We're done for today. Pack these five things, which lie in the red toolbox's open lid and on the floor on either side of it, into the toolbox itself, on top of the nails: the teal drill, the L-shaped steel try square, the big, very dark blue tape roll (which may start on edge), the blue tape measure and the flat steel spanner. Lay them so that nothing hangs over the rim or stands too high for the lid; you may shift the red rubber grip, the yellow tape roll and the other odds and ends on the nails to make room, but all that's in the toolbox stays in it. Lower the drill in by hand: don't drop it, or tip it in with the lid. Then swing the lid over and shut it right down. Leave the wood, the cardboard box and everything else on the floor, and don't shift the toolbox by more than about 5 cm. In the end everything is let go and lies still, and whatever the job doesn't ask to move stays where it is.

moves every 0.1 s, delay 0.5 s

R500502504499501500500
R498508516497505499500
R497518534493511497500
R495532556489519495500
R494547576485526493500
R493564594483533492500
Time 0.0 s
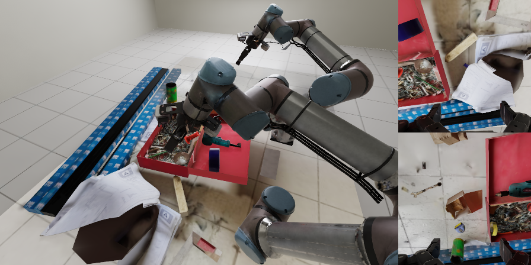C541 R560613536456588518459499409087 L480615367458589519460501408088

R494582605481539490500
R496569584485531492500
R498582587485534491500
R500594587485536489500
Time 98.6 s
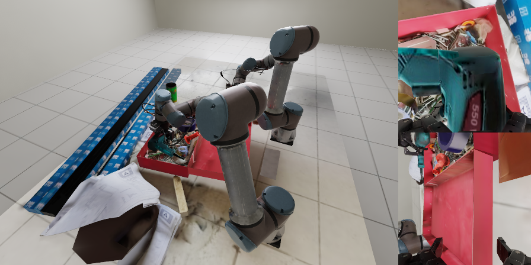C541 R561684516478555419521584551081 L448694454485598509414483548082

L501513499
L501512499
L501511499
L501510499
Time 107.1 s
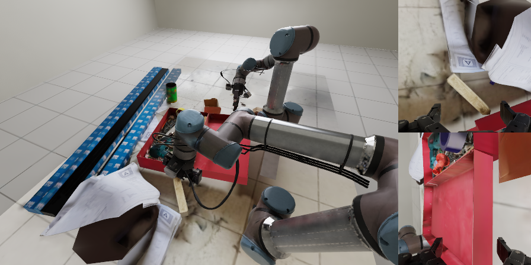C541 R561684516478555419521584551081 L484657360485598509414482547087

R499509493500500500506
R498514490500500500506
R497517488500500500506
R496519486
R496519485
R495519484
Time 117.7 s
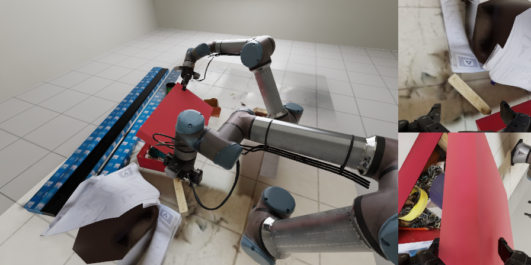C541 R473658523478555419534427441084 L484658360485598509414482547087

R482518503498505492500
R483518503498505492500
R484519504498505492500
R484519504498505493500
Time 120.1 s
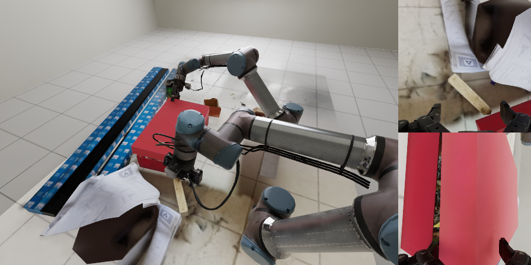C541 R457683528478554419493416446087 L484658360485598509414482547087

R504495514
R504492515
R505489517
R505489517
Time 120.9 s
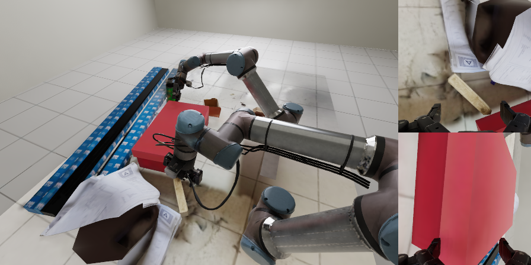C541 R458681535478555419493416446087 L484658360485598509414482547087

hold
hold
hold
R509487509
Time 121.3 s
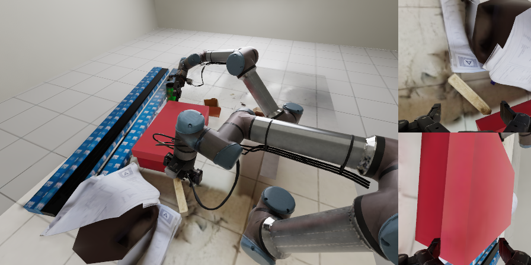C541 R459679538478555419493416446087 L484658360485598509414482547087

R530456526
R552425539
R559414541
R549430532
R534452520
R519473511
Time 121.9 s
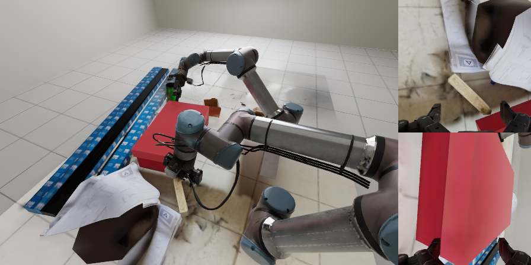C541 R460678539478554419492416446087 L484658360485598509414482547087

R509485505
R504492502
R502495501
R501496500
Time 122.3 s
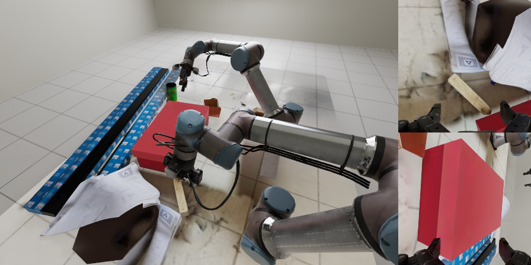C541 R472662548478554419492416446087 L484658360485598509414482547087

R501497500
R500497500
R500498500
hold
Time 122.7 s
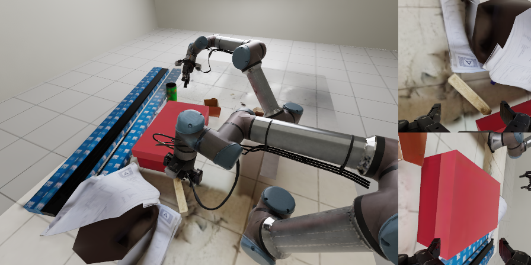C541 R475657550478554419492416446087 L484658360485598509414482547087

hold
hold
hold
hold
hold
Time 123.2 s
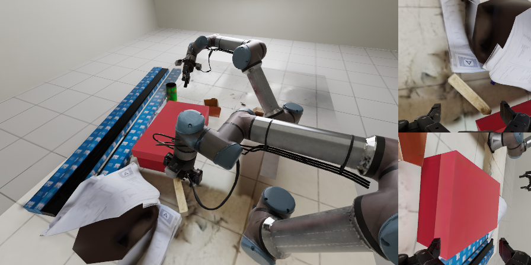C541 R476657550478554419492416446087 L484658360485598509414482547087

hold
hold
hold
hold
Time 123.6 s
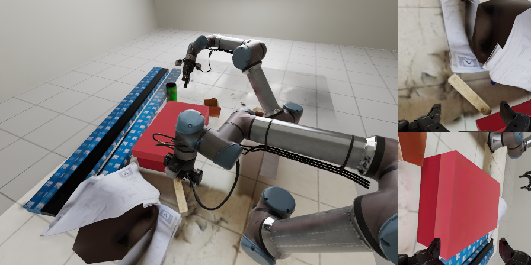C541 R476657550478554419492416446087 L484658360485598509414482547087

hold
hold
hold
hold
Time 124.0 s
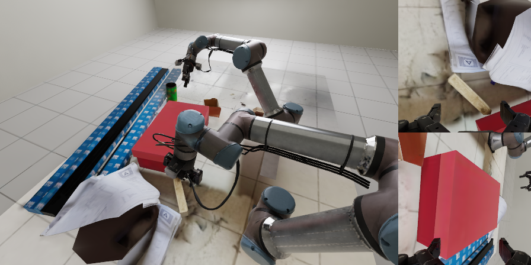C541 R475656550478555419493416446087 L484658360485598509414482547087

done
